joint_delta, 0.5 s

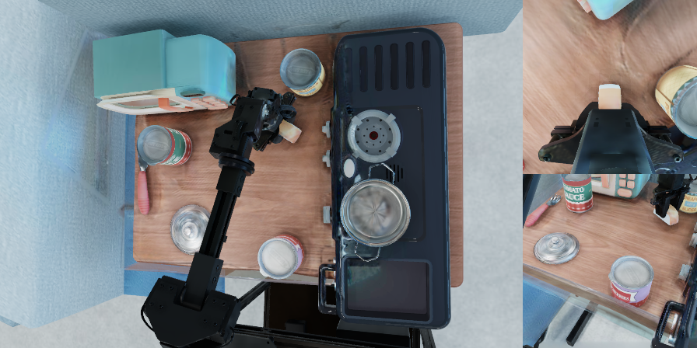R joints -8 41 -26 3 74 -68, 441 -58 37, -1 0 -100, 86 -51 -1, 25. Camera 357 -237 749, 1 28 -96, 5 -96 -28

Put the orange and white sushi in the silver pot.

R322303637505552435475
